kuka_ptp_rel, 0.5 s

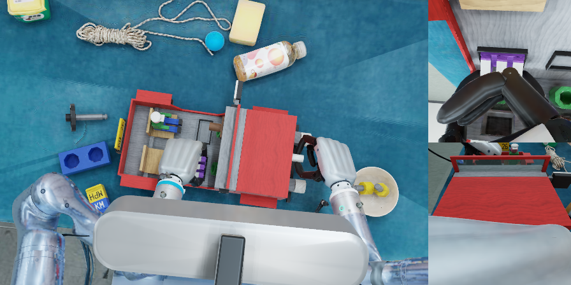R joints 52 -74 -5 -115 -35 72 -5, 376 -162 120, 2 86 -50, 100 -3 0, 16, tips -28 100 106, -50 113 131, -53 87 95, -55 85 65, -70 83 53. L joints -67 -105 -12 -109 7 91 41, 337 48 63, -10 -63 -77, 100 -5 -9, 49, tips 25 95 123, 45 131 140, 38 76 82, 48 74 63, 62 70 51. Camera 222 6 1112, 17 2 -99, 12 -99 0

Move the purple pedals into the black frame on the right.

R: GRIP(0.0)
L: PTP_REL {A1 0.00, A2 0.04, A3 -0.03, A4 -0.01, A5 -0.05, A6 -0.07, A7 0.00}
L: GRIP(70.5)
L: SET_thumb({thumb_x 1.3, thumb_y -2.5, thumb_z 3.0})
L: SET_index({index_x -0.2, index_y 8.5, index_z 0.6})
